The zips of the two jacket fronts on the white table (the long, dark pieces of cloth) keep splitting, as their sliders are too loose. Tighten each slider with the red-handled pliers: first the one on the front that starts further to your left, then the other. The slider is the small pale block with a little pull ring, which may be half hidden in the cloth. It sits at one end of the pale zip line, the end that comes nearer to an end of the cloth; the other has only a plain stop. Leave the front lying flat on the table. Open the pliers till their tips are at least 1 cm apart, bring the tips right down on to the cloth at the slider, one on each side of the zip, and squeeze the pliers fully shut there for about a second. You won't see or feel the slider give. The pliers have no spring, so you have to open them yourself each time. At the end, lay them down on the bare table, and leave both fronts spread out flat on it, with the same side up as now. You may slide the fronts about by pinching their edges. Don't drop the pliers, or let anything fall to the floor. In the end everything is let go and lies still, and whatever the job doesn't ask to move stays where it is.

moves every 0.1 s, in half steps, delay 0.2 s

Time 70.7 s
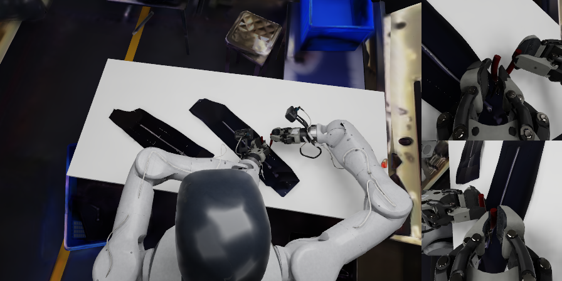C571 R559759344411543513537555575009e624696267 L553763341542552575582443494009e452702298

R506502502 L506496496
R504502502 L506496496
R504502502 L504496496
R504502502 L504496496
R504504498 L504498494
R504506496498502500492 L503500490
R504508492 L503502486
R503510490498504500492 L503504484
R503512490 L501504484500500496491
R504508492e500488500 L503502488
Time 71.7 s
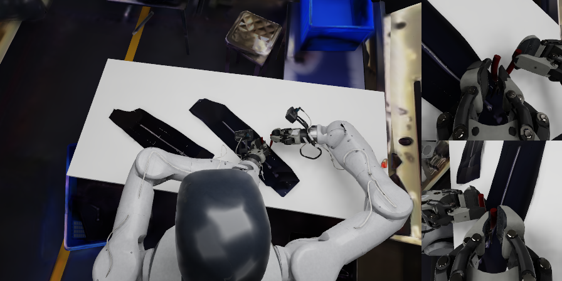C571 R559760343411543513537555575009e625696266 L553763340542552575582443494009e452702298

R504508492e500486500 L503502488
R504508492 L503502486
R501510490500502500492 L501504484
R504508492 L503502488
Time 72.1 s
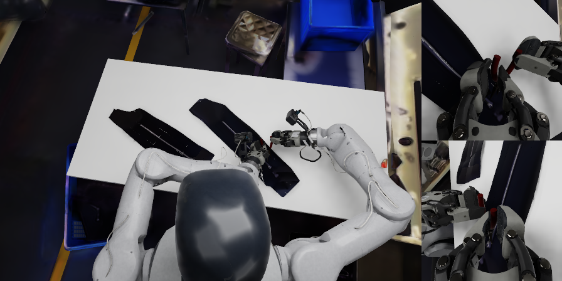C571 R558761341411543514538555574009e626695265 L552765338542551575581442494009e452703298

R504510492 L503502488
R504508492 L503502486500500496491
R503510490e500492498 L501504484
R504508494e500490502 L503502488
